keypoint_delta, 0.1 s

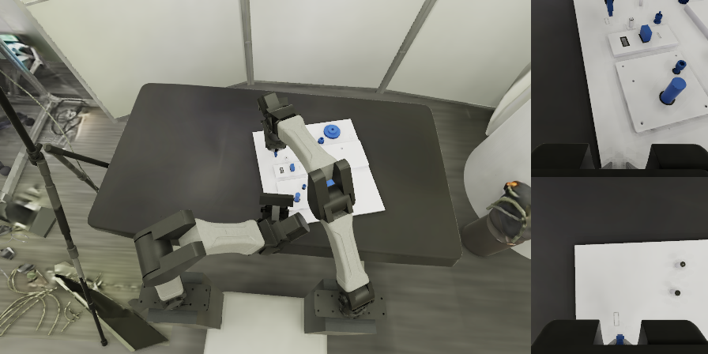R 34 872 569, -4 91 42, 99 -1 12, 6. L 31 915 322, 7 67 74, 100 -1 -9, 15. Camera 934, 0 88 47, 100 0 0

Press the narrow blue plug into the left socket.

R508473487496492513484493511 L496509500492509493501508492
